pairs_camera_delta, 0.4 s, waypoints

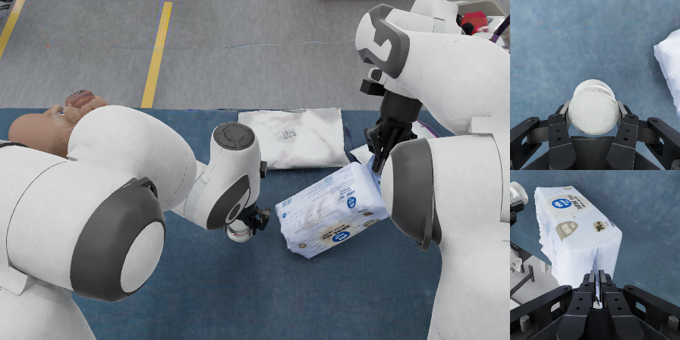R 257 -10 1044, -22 90 38, 87 1 50, 4. L -36 125 1110, 0 56 83, 98 17 -11, 49. Camera 1068, 0 -56 -83

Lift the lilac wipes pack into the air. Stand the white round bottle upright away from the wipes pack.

R: position x=+4 y=-42 z=-72 rotation rx=+4.0 ry=+20.5 rz=+2.2 grip=-4 | L: position x=+45 y=+41 z=-35 rotation rx=-0.2 ry=-11.8 rz=-18.3 grip=-40
